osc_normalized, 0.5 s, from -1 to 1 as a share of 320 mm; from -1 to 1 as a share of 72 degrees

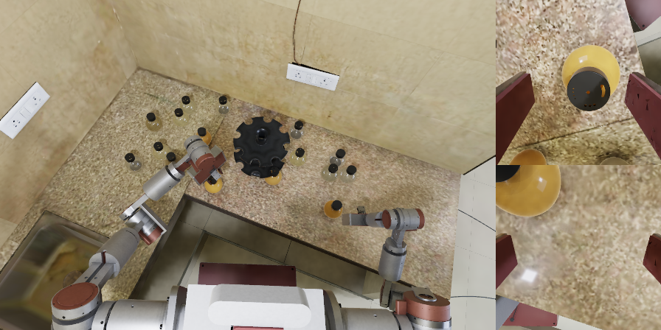R 383 -424 111, 25 0 -97, 1 -100 0, 84. L 543 165 142, 3 -16 -99, -72 68 -13, 60. Camera 39 29 1300, 44 0 -90, 3 -100 2

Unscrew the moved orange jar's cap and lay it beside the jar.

[0.000, 0.000, 0.000, 0.000, 0.000, 0.000, -1.00, 0.007, 0.029, -0.014, 0.092, -0.011, -0.380, -0.44]
